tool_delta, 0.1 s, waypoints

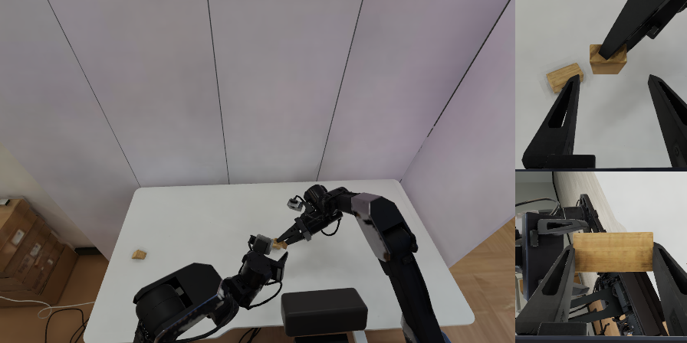R 81 737 408, -86 38 -36, 30 92 25, 59. L 56 719 366, 49 39 78, 87 -15 -46, 58. Camera 892, 0 72 69, 100 0 0

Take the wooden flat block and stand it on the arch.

R500500500500500500459 L502498516503500498499
